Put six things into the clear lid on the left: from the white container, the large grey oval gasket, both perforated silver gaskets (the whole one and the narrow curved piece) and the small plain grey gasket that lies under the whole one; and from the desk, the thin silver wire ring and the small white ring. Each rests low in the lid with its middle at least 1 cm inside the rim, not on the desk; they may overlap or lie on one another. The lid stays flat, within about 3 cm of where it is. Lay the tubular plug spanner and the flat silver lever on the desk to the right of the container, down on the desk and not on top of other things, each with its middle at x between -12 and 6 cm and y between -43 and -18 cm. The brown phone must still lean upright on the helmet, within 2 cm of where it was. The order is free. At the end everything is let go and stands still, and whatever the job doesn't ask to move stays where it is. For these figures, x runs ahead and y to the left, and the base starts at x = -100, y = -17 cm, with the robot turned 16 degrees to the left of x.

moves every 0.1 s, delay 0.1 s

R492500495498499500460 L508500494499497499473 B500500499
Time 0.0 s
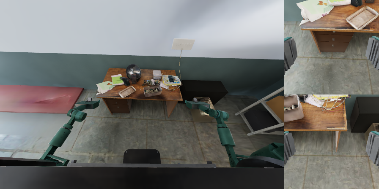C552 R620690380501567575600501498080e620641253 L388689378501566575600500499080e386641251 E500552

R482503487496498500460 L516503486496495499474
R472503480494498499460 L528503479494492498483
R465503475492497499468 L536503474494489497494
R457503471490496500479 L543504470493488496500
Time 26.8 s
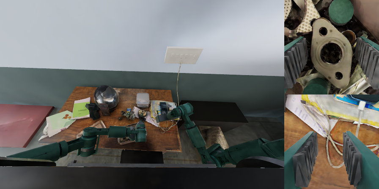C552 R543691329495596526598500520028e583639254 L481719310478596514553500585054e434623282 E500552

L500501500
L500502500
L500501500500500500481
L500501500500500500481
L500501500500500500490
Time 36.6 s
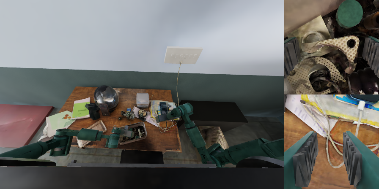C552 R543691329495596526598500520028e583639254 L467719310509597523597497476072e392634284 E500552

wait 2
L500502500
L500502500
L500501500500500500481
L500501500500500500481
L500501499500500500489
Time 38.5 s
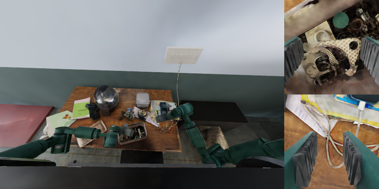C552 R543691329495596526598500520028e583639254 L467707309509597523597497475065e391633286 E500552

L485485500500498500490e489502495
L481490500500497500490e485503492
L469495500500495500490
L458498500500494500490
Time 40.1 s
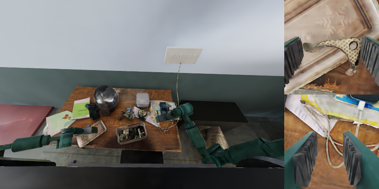C552 R543691329495596526598500520028e583639254 L392713310500597525599496513065e333617260 E500552

L475514500500497500490
L487513499
L493516499500499500490
L496518500
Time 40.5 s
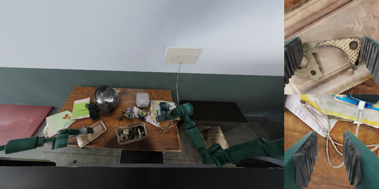C552 R543691329495596526598500520028e583639254 L380719310499597525598497518065e329613257 E500552

L499511500500499500514
L500502500500500500511e503504495
L500500500500500500505
hold
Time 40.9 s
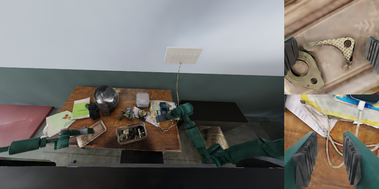C552 R543691329495596526598500520028e583639254 L379724310498597525598497519076e330615256 E500552

hold
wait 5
L502491499499501500500
L503481499
L510481499498505501490
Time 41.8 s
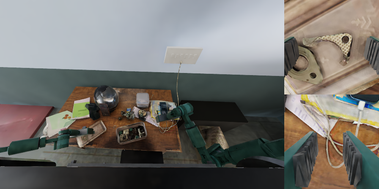C552 R543691329495596526598500520028e583639254 L380721309499597524598497519076e330615256 E500552

L517485497497510502490
L527486497496514503500
L536486496494517504500
L540486496493519504500
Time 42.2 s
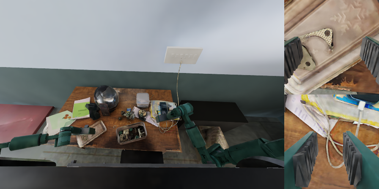C552 R543691329495596526598500520028e583639254 L388714308498598519600502501066e332616262 E500552

L542485496493520504500
L542485497494520504500e534518526
L544484498494520504500e538518526
L543485496493520504500
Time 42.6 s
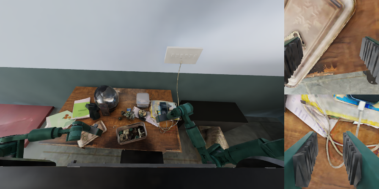C552 R543691329495596526598500520028e583639254 L406708306495599510595507471066e345622275 E500552

L543485495493521504500
L543486496493521504500
L544487496493520504500
L545489495493520504500
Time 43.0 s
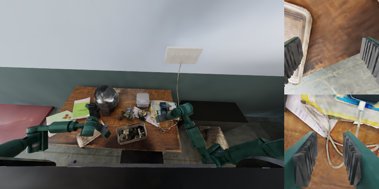C552 R543691329495596526598500520028e583639254 L424702303490600501581508441066e364626287 E500552

L544492495493521504500
L544495495493521504500e556500515
L545497495493521504500e558498511
L542499495493520504500
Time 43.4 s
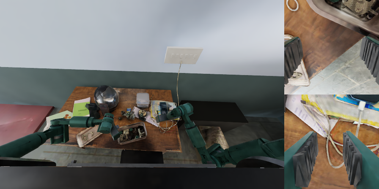C552 R543691329495596526598500520028e583639254 L443699301482598494557505418066e387626296 E500552

L540500496494519504500
L530510497496514503500
L522519498497510502500
L511531498498505501500
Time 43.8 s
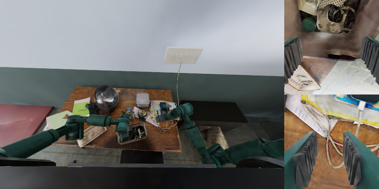C552 R543691329495596526598500520028e583639254 L457702299475597492535501406066e407624298 E500552

L504539499
L502531499
L501521499
L500511499
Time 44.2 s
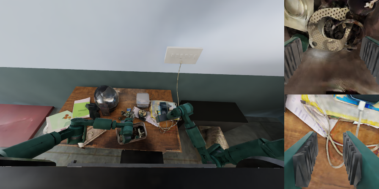C552 R543691329495596526598500520028e582639254 L459715299474596491532500405066e412625295 E500552

L500503500
hold
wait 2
L501501500
L501503501500501501500
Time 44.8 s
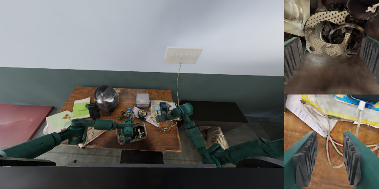C552 R543691329495596526598500520028e582639254 L459717299474596491532500405066e413625294 E500552

L501504502
L501503502
L500502501
L500502500
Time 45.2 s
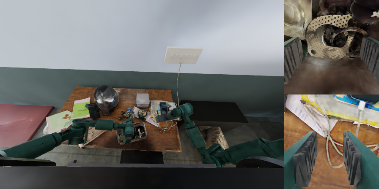C552 R543691329495596526598500520028e582639254 L459718300473596492531500405066e414625294 E500552

L500502500
L501502500
L501502500
L500502500
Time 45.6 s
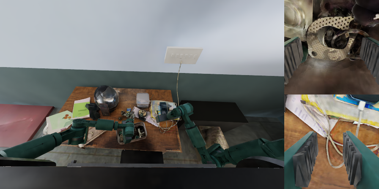C552 R543691329495596526598500520028e582639254 L459719300473596492531501405066e415625294 E500552

L500502500
L500502500
hold
L500502499
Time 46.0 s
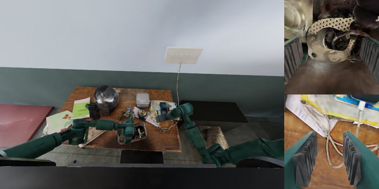C552 R543691329495596526598500520028e582639254 L459719300473596492531501405066e415625294 E500552

L500502500
L500502500
L500502500
L500500500
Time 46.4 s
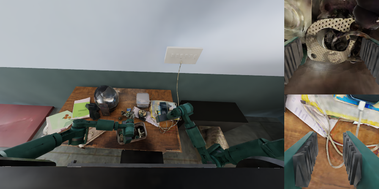C552 R543691329495596526598500520028e582639254 L459720300473596492531501405066e415625293 E500552

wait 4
L500501500
L500501500500500500480
L500501500500500500480
L500500499500500500488
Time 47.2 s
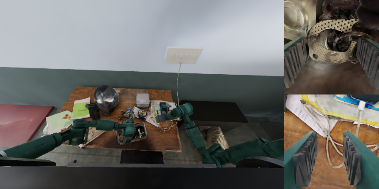C552 R543691329495596526598500520028e582639254 L459720301473596492531501405057e415625293 E500552

L500500499500500500490
L500501500500500500490
L500501500500500500490
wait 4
L500489499
L500478499
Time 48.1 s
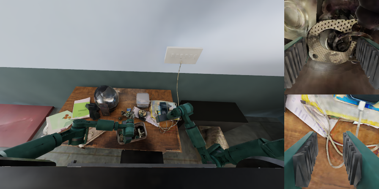C552 R543691329495596526598500520028e582639254 L459719300473596492531501405056e415625294 E500552

L500465500
L499456501
L497461502
L493468503
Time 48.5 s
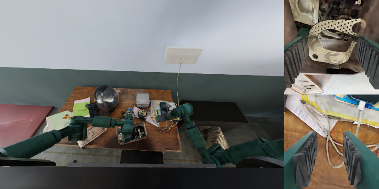C552 R543691329495596526598500520028e582639254 L460706299474596492531500405056e412623298 E500552

L487479504
L483487505
L469493509
L458498512
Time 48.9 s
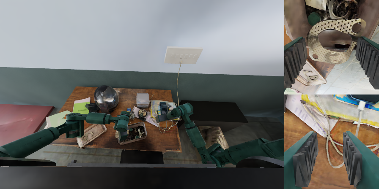C552 R543691329495596526598500520028e583639254 L453695302474596492530500405056e404622301 E500552

L447502514e451505497
L441505516e446504494
L439512516
L441517516
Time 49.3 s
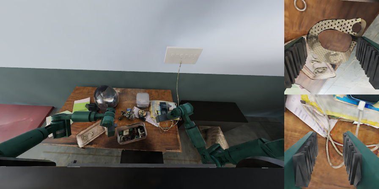C552 R543691329495596526598500520028e583639254 L430697308473596492531501405056e383622301 E500552

L443523515
L445527515
L449528513
L453527511e473499485
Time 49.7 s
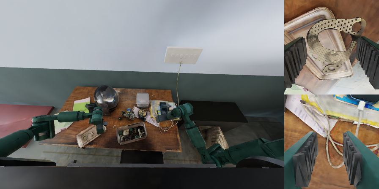C552 R543691329495596526598500520028e583639254 L408707315474596492530501405056e365620297 E500552

L465524509e484501487
L476522506
L488521503
L494521501
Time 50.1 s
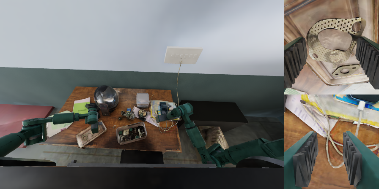C552 R543691329495596526598500520028e583639254 L394717318473596492531501405056e357620293 E500552

L497512500500499500514
L500502500500500500511
L500500500500500500505
hold
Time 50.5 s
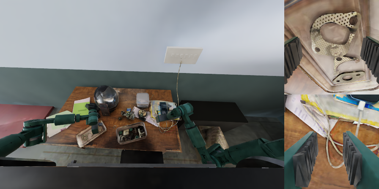C552 R543691329495596526598500520028e583639254 L393721318474596492531501405067e358621292 E500552

hold
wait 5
L502489499
L504479499
L515477496499499501480
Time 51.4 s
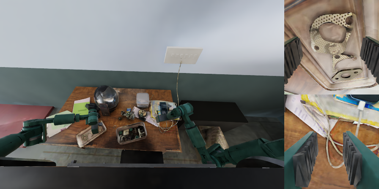C552 R543691329495596526598500520028e583639254 L394718318474596492531500405067e358621293 E500552

L524477493499498502480
L538474488499498501489
L547471485499498502500
L552471483499498502500
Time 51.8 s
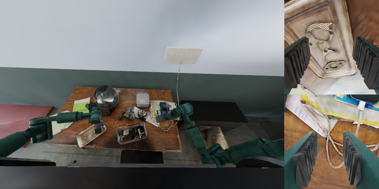C552 R543691329495596526598500520028e583639254 L406707314471595490535500406048e365622296 E500552

L556472483499498502500e550511504
L558478482499497502500e557511501
L562485480499497501500
L560491481499497502500
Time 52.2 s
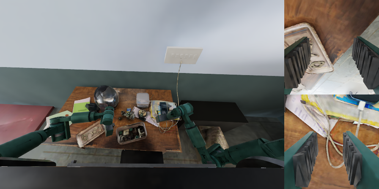C552 R543691329495596526598500520028e583639254 L430697306469594487539500408047e387625298 E500552

L557497482499497502500
L546503485
L535507489499499501500
L522516493
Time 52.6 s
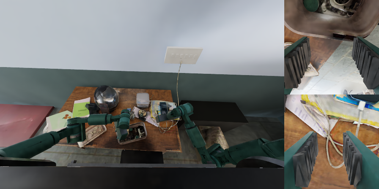C552 R543691329495596526598500520028e582639254 L452696299467593484542500409047e409625296 E500552

L514524495
L506534497
L502542499
L500534500
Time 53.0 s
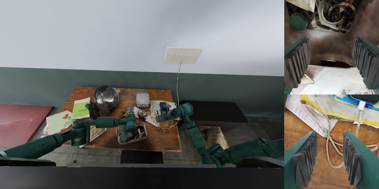C552 R543691329495596526598500520028e582639254 L457708298467593484543500410047e416625293 E500552

L500524500
L500512500
L500503499
hold
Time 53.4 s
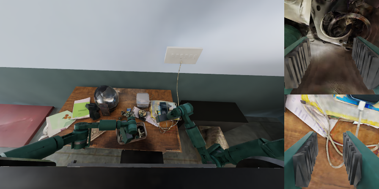C552 R543691329495596526598500520028e582639254 L456717298466593484543500410047e419626290 E500552

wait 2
L501501500500499501500
L501503499
L501504499501499500500
L501504499501498500500
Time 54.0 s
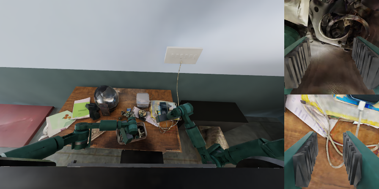C552 R543691329495596526598500520028e582639254 L456717297466593484544500410047e420626289 E500552

L500503499
L500502500
hold
L500502500e500497505
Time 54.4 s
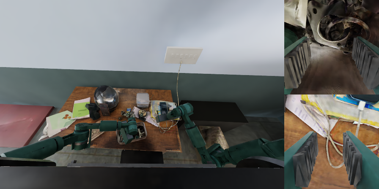C552 R543691329495596526598500520028e582639254 L457718297466593484545501411047e420626289 E500552

L500502500e500497506
L500502501
L500502501
hold
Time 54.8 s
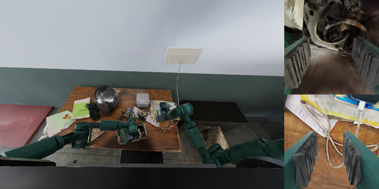C552 R543691329495596526598500520028e582639254 L457719297466593484545500411047e420625290 E500552

hold
L500500500
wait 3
L500501500
L500501500500500500482
L500501500500500500482
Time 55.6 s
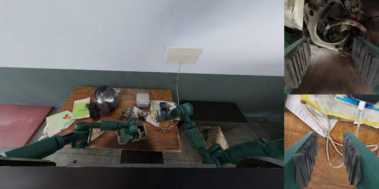C552 R543691329495596526598500520028e582639254 L457719297466593484545501411043e421625290 E500552

L500501500500500500490
hold
hold
hold
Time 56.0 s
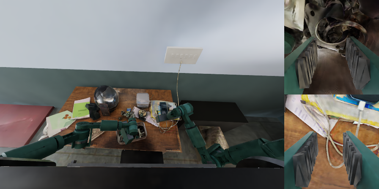C552 R543691329495596526598500520028e582639254 L457719297466593484545501411032e421625290 E500552

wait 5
L500497500
L500495500
L499496500499500499520
L499497501497500498521
L499498501498500499512
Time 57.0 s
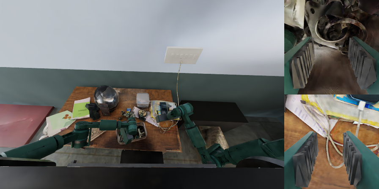C552 R543691329495596526598500520028e582639254 L457718297467593483545499411044e419625291 E500552

hold
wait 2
L499502500
L498503501
L499502502
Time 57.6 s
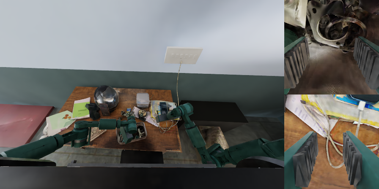C552 R543691329495596526598500520028e582639254 L457718297468593482545498411051e419625291 E500552

L500501501
L500502500
L500502500
L500502499
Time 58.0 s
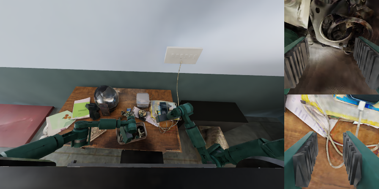C552 R543691329495596526598500520028e582639254 L456719298468593482545498411051e419625291 E500552

L500502499
L500502500
Le501497505
L501501500e501497505
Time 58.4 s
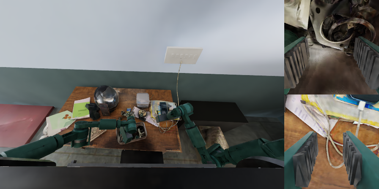C552 R543691329495596526598500520028e582639254 L456719298468593482545498411051e419625291 E500552

L501501501
L500502500
L500500500
L500500500
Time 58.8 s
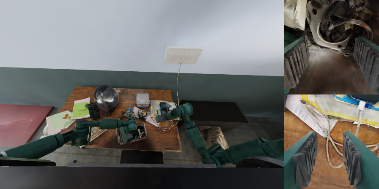C552 R543691329495596526598500520028e582639254 L457720297468593481545498411051e420624292 E500552

hold
hold
hold
L500500500500500500479
L500500500500500500479
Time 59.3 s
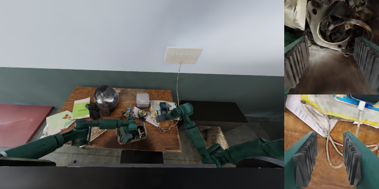C552 R543691329495596526598500520028e582639254 L456720298468593482545498411047e419624292 E500552

L501501499500500500487
L500501499500500500491
L500500499500500500491
L500500500500500500491
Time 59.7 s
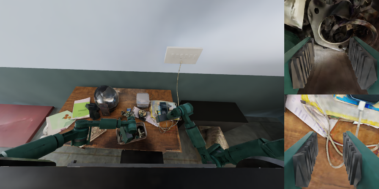C552 R543691329495596526598500520028e582639254 L456720298467593482545499411039e419624292 E500552

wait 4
L500488499
L500476499
L500463500
L498453502
L488460505
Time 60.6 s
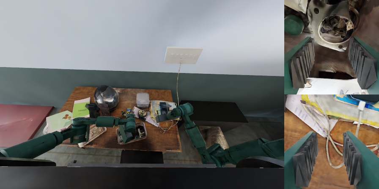C552 R543691329495596526598500520028e582639254 L457710297468593482545498411039e416623295 E500552

L478471507
L462485511
L448497516
L450502515
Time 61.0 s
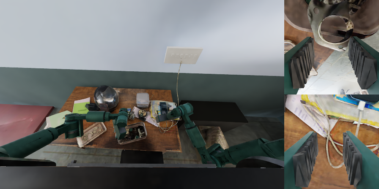C552 R543691329495596526598500520028e582639254 L444697301468593482545498411039e402622301 E500552

L455505513
L466505509e471504494
L476505507e480504493
L471510508
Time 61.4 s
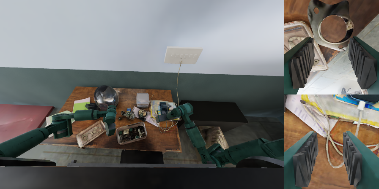C552 R543691329495596526598500520028e583639254 L427699306467593482545499411039e385623301 E500552

L462514511
L452521513
L445526515
L446526515
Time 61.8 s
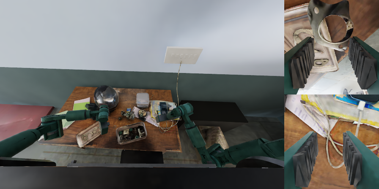C552 R543691329495596526598500520028e583639254 L411706311468593482544498410039e373622299 E500552

L449525514
L462521510
L476519506e493503491
L487520503e502507492
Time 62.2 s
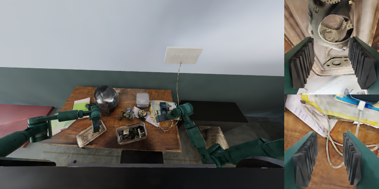C552 R543691329495596526598500520028e582639254 L392715316467593482545499411039e362620296 E500552

L494522501
L498513501500500500514
L500503500500500500511
L500500500500500500505
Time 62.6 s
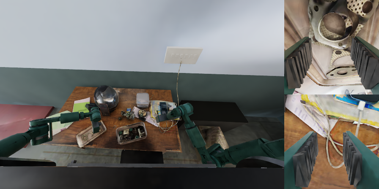C552 R543691329495596526598500520028e582639254 L388723317467593482545499411047e363622294 E500552

hold
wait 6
L502490500501497499500
L503480501502494499500
L508480502504492499500
